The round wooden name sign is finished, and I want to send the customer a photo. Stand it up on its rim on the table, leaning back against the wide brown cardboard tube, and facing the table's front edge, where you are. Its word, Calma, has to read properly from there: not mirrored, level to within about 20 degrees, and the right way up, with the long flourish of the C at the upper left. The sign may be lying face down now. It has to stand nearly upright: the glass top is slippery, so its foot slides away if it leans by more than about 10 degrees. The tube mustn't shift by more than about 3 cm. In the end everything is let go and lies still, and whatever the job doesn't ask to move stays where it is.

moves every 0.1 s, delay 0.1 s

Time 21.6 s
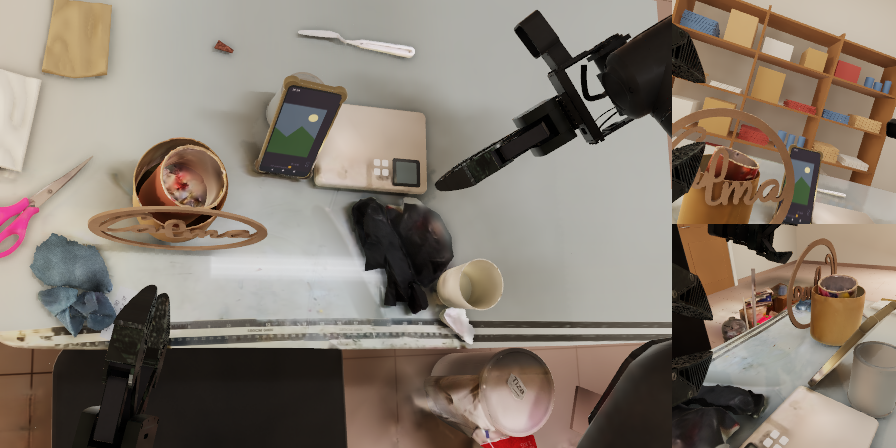C569 R594680294428551452543586528030e649600264 L510667262520502598528596492056e450602166

hold
hold
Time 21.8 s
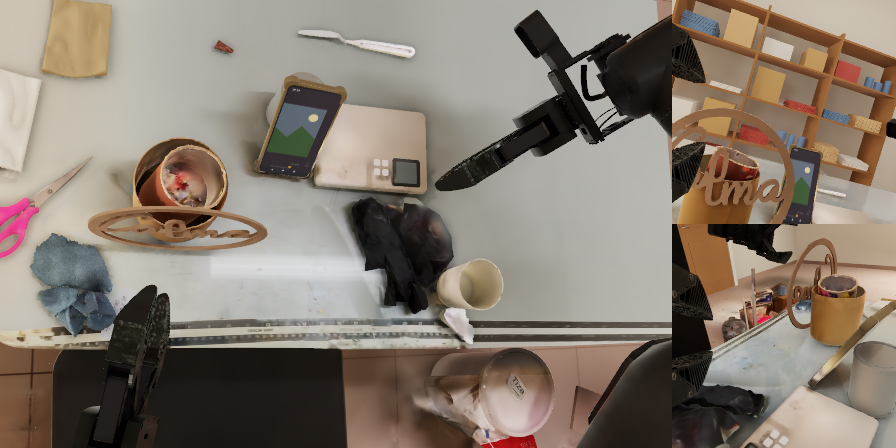C569 R594680294428551452543586528030e649600264 L510667262520502598528596492056e450602166

done
